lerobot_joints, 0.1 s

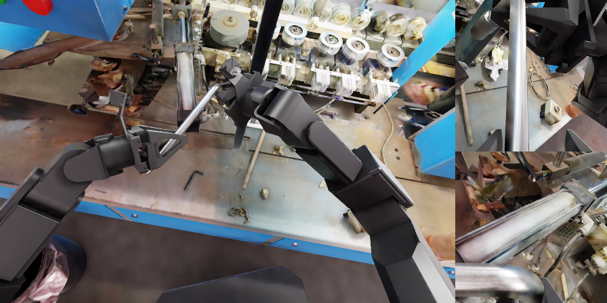R joints -61 19 46 -93 -40 -1 61, 578 0 343, 72 53 -45, 67 -69 27, 15. L joints 61 -49 -57 101 119 -4 -39, 471 103 346, 28 -94 -22, -64 -35 69, 41. Camera 230 88 766, 42 -16 -89, -18 -98 9
{"right_j1.pos": -60.7, "right_j2.pos": 18.8, "right_j3.pos": 46.3, "right_j4.pos": -93.4, "right_j5.pos": -40.5, "right_j6.pos": -1.1, "right_j7.pos": 60.7, "right_grip.pos": 15, "left_j1.pos": 60.9, "left_j2.pos": -49.4, "left_j3.pos": -57.3, "left_j4.pos": 101.0, "left_j5.pos": 119.2, "left_j6.pos": -3.6, "left_j7.pos": -38.7, "left_grip.pos": 41}

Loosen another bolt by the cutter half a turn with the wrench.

{"right_j1.pos": -60.7, "right_j2.pos": 18.8, "right_j3.pos": 46.3, "right_j4.pos": -93.4, "right_j5.pos": -40.5, "right_j6.pos": -1.1, "right_j7.pos": 60.7, "right_grip.pos": 0, "left_j1.pos": 61.0, "left_j2.pos": -48.7, "left_j3.pos": -57.4, "left_j4.pos": 100.5, "left_j5.pos": 119.2, "left_j6.pos": -3.0, "left_j7.pos": -38.6, "left_grip.pos": 42}
